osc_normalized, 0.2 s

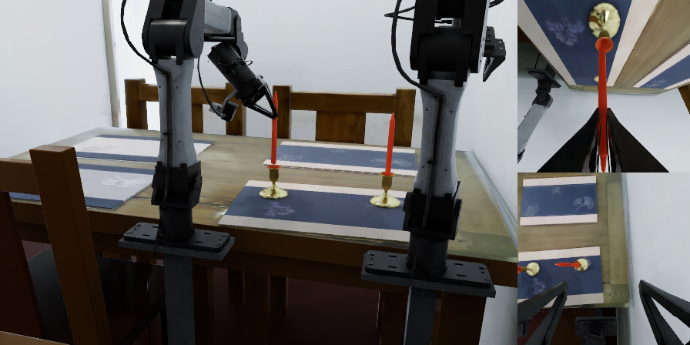R 278 -276 310, 50 0 -87, 0 -100 -1, 98. L 296 115 204, 8 -66 -74, 99 15 -2, 11. Camera -792 -149 409, 92 25 -30, 26 -96 1

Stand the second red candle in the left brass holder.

[0.000, 0.000, 0.000, 0.000, 0.000, 0.000, -1.00, -0.002, 0.003, -0.030, 0.003, -0.004, -0.002, 1.00]
